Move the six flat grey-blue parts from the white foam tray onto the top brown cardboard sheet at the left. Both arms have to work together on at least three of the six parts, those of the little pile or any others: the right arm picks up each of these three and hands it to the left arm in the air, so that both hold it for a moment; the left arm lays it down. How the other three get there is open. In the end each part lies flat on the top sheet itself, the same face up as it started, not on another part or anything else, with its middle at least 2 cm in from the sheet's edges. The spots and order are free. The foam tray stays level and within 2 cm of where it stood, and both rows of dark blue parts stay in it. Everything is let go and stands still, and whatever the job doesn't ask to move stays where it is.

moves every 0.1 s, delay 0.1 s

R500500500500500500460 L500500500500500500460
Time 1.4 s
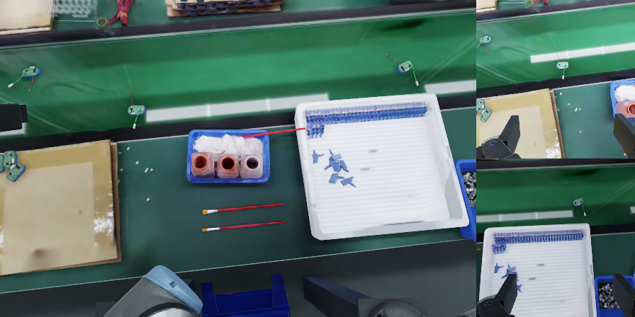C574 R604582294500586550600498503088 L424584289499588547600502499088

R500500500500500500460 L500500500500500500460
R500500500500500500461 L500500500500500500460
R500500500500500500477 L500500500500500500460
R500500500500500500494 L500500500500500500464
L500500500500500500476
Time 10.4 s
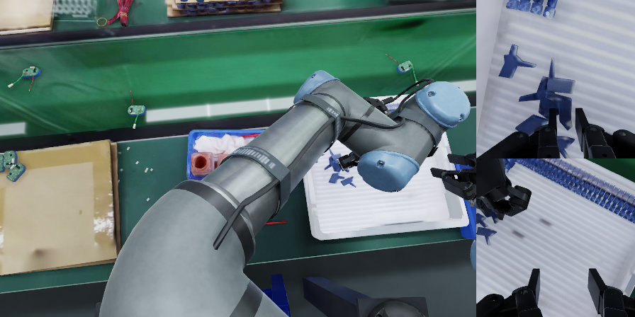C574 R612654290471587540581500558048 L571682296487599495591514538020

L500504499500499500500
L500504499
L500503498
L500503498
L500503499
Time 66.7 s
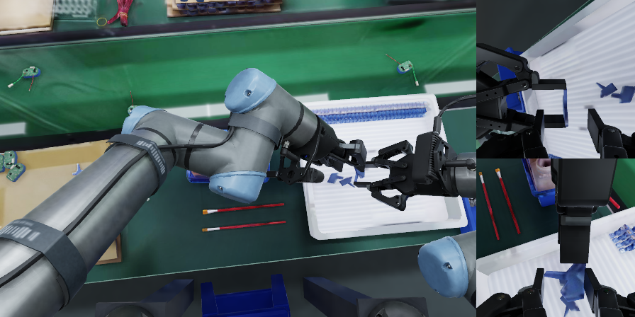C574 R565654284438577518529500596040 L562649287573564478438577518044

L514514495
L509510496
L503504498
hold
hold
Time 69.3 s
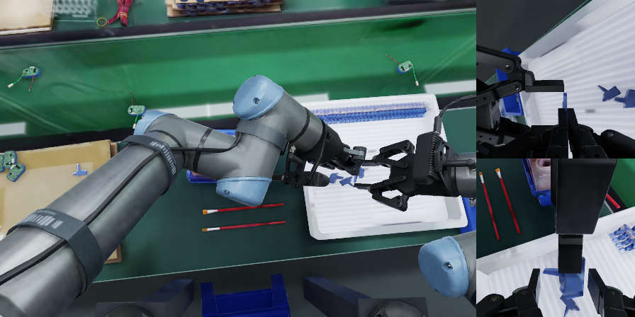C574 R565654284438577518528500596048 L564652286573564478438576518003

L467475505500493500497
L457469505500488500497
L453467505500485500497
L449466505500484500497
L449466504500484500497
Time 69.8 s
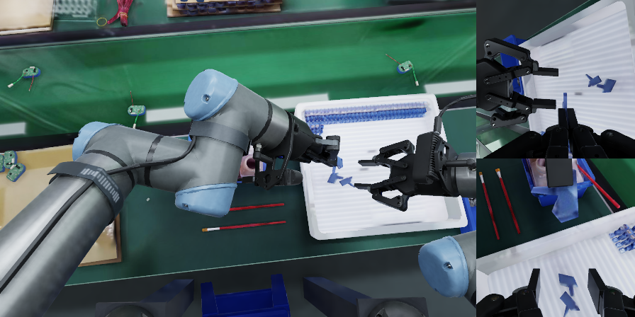C574 R565654284438577518528500596048 L547640288576564489436576509003

L449467503500484500497
L448467502500484500497
L455472502500486500497
L462476502500488500497
L480488501500493500497
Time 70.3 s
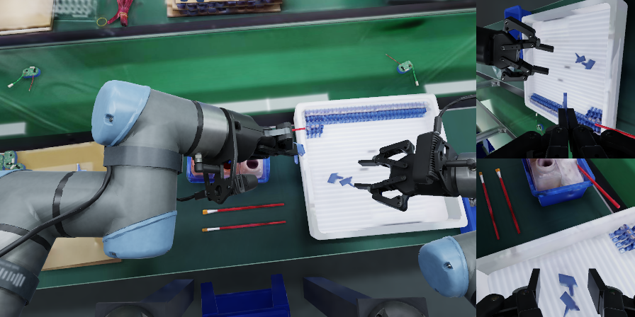C574 R565654284438577518528500596048 L525625289576564507436577494003

L491495501500497500497
hold
hold
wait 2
L496502504
L484507514500497501497
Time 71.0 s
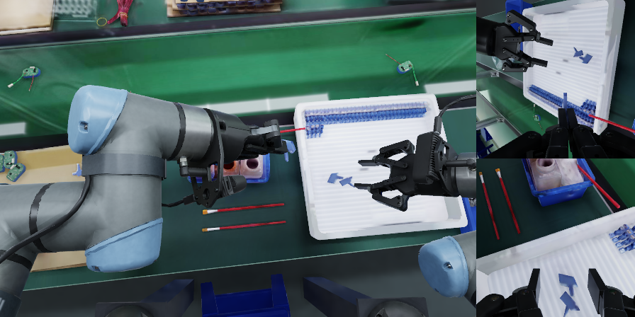C574 R565654284438577518528500596048 L521623290576564510436576491003

L465515528500495502497
L444524540500492503497
L424532547500491504497
L406537549499489504497
L390542545499488504497
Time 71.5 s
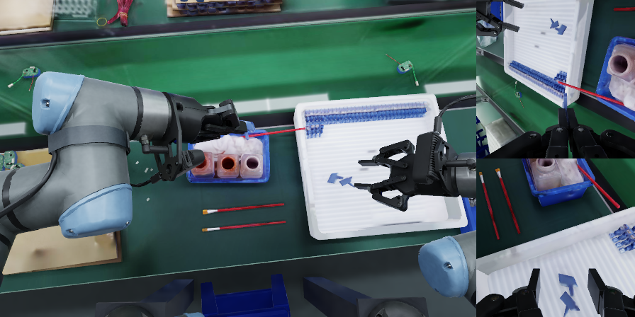C574 R565654284438577518528500596048 L499633305572567518435574484003

L378545535499488503497
L370548522499488502497
L366548508499488500497
L367548493499487499497
L374545479500487499497
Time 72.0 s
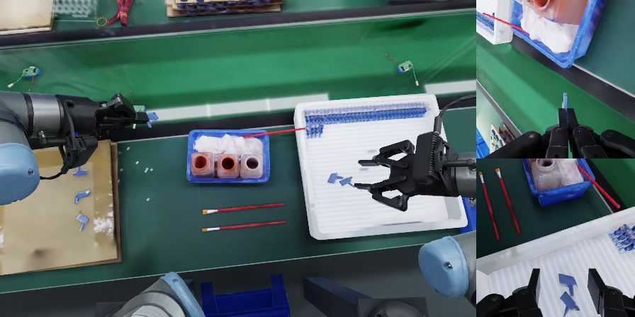C574 R565654284438577518528500596048 L443653316565570530437572471003

L384543467500488498497
L397539459501490497497
L411535455502491497497
L428529455503491497497
L444524460503492497497
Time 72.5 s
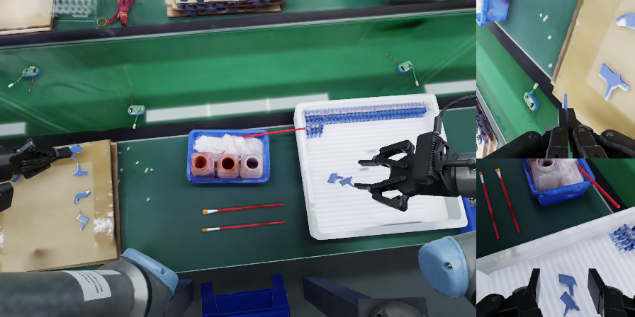C574 R565654284438577518528500596048 L395671301562567542445574461003

L460517468502495498497
L476511480501497499497
L490504491
L498501498
hold
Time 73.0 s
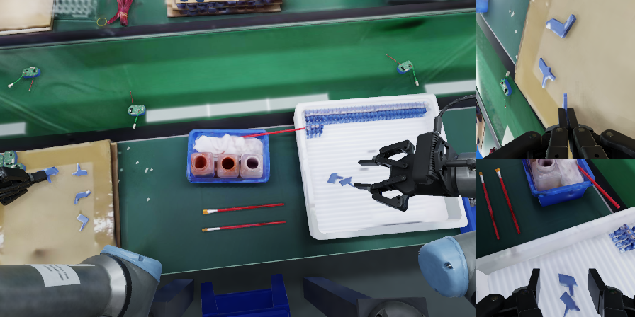C574 R565654284438577518528500596048 L381677290560565547450576460003

hold
hold
L501500500501500500521
L501500500501500500521
L500500500500500500521
L499500500500500500509
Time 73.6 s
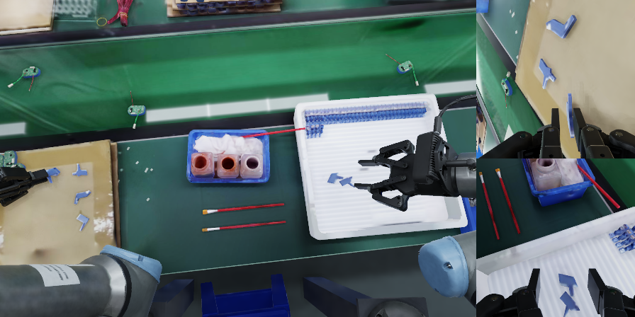C574 R565654284438577518528500596048 L382677290560564548450577460020

L496494495
L493487491
L499473487500501500500
L507465485500502500500
L523458486500503501500
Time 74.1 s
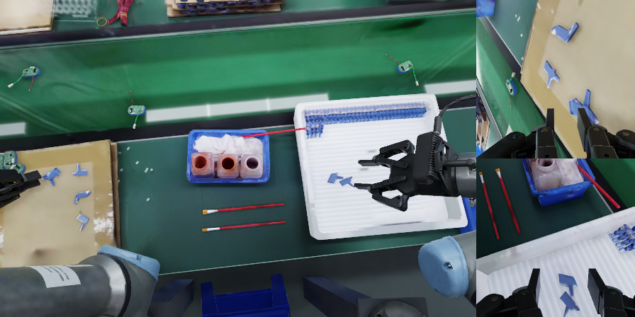C574 R565654284438577518528500596048 L381671287561564547450577460024

L532458488500504501500
L543460491500505500500
L545462493500505500500
L547465495500504500500
L548466496500504500500
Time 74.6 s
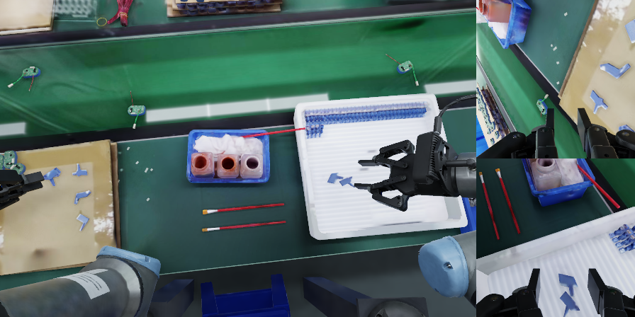C574 R565654284438577518528500596048 L397653282563564543447577464024

L543473497500504500500
L537477498500504500500
L521488499
L509495500
hold
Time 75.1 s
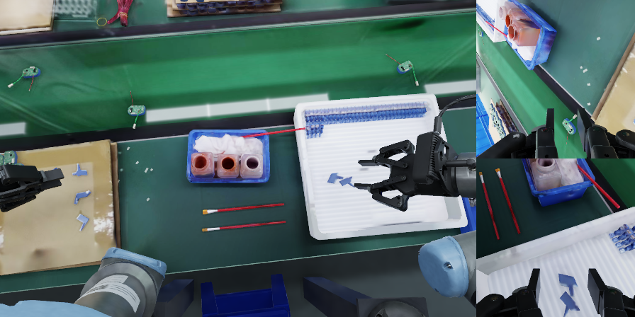C574 R565654284438577518528500596048 L412643281565564540445577467024

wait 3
R500506500500498497500
R502520502501493489500
R505538503502484479500
R510550503503475470500
R515554502503467465500
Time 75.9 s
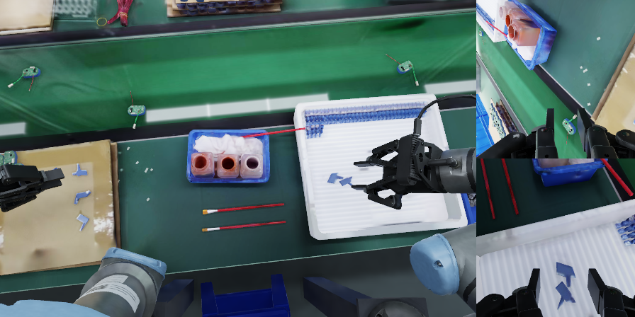C574 R567662285450586513516495599048 L412643281565564540445577467024

R519549502502463464500
R520540503501463466500
R517528504500468472500
R511516503500478481500
R505506502500490492500
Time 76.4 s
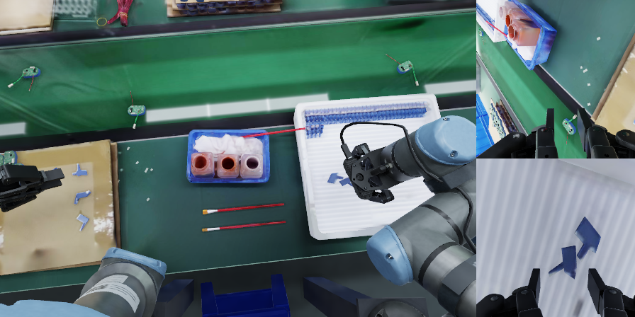C574 R574681286495600500462498592048 L412643281565564540445577467024

R501501500500498498500
hold
hold
hold
hold
